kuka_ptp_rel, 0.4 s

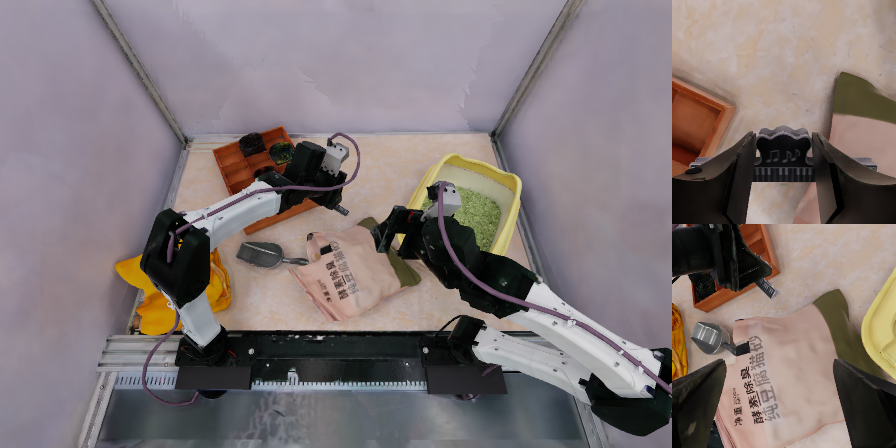R joints 52 44 49 -31 27 40, 212 -131 267, 84 35 -40, 16 -89 -43, 89. L joints -36 105 79 -16 4 0, 397 8 147, 57 -49 -66, -62 -78 4, 42. Camera -117 -26 874, 50 3 -87, 0 -100 -4

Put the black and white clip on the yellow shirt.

L: PTP_REL {A1 9.48, A2 -17.25, A3 -16.09, A4 -3.89, A5 -0.53, A6 -1.79}
L: GRIP(0.0)
